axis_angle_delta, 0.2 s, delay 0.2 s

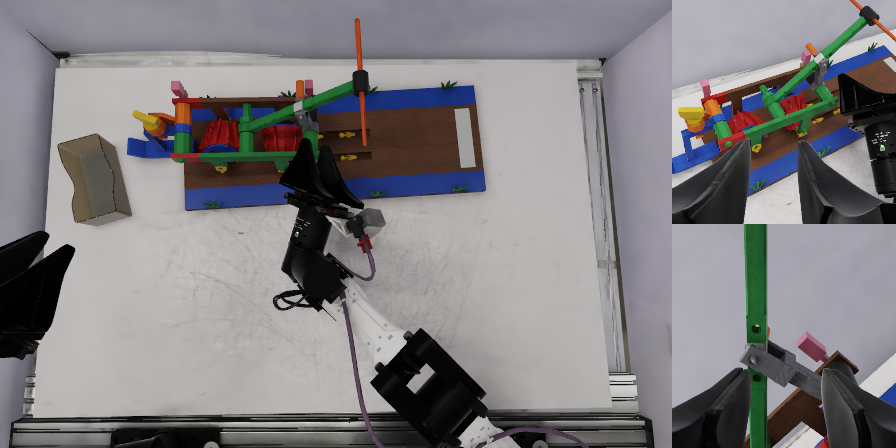R 512 15 194, 91 -30 27, 1 -65 -76, 41. L 340 264 444, 90 -44 -10, -43 -90 9, 23. Camera 310 -6 841, 13 -1 -99, 0 -100 1

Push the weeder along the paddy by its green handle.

right position: -1.0 -0.2 2.6; rotation: 0.56 -0.80 0.22 1.7; gripper: 4.1
left position: 0.0 0.0 0.0; rotation: 0.95 -0.24 -0.21 0.1; gripper: 2.4
